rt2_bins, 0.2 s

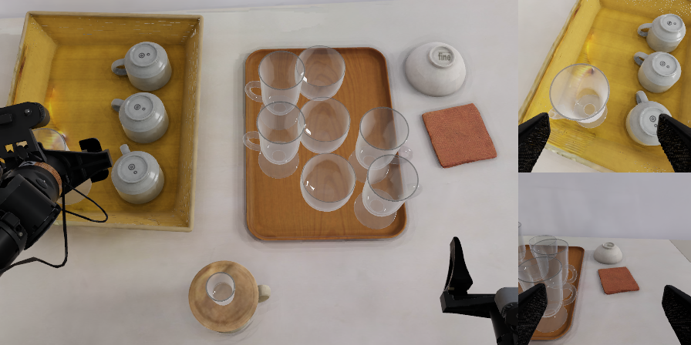R 187 -308 203, 98 -4 -21, -3 -100 3, 100. L 323 267 200, 61 17 -78, 26 -97 -1, 93. Camera 12 -9 863, 40 0 -92, -2 -100 -1

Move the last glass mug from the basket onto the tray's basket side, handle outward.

0 128 128 128 128 128 128 0 127 135 126 128 127 128 17
